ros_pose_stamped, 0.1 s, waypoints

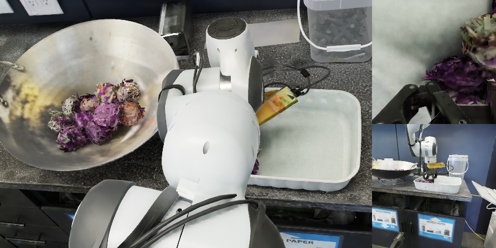R 761 -36 23, 7 1 -100, -66 75 -4, 50. Camera 158 -196 873, 56 29 -78, 20 -96 -21
pose: {position: {x: 0.7611, y: -0.0363, z: 0.0229}, orientation: {x: -0.353, y: 0.935, z: -0.008, w: 0.034}}
gripper: {position: 0.0500}

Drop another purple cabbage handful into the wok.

pose: {position: {x: 0.7593, y: -0.0368, z: 0.0444}, orientation: {x: -0.347, y: 0.937, z: -0.008, w: 0.031}}
gripper: {position: 0.0096}
